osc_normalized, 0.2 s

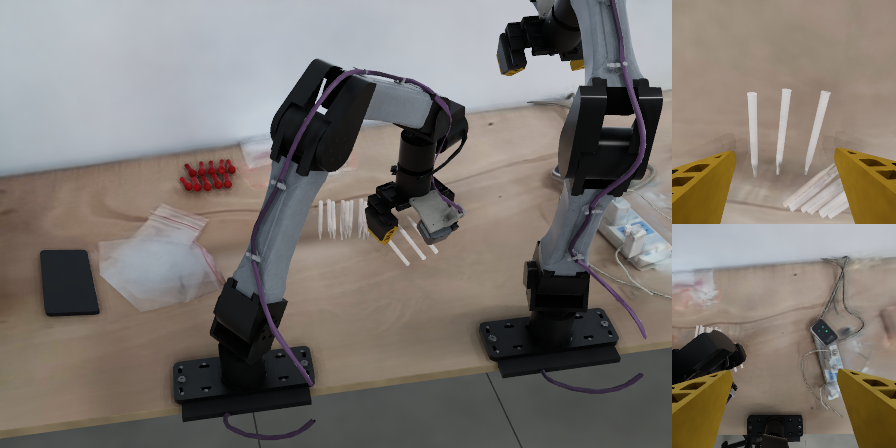R 274 -271 307, 47 0 -88, 0 -100 0, 93. L 247 -70 27, -1 4 -100, -38 92 4, 86. Camera -795 229 972, 75 -13 -65, -17 -99 0

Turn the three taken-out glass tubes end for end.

[0.000, 0.000, 0.000, 0.000, 0.000, 0.000, -1.00, 0.006, -0.005, -0.043, 0.000, 0.000, 0.000, -0.89]
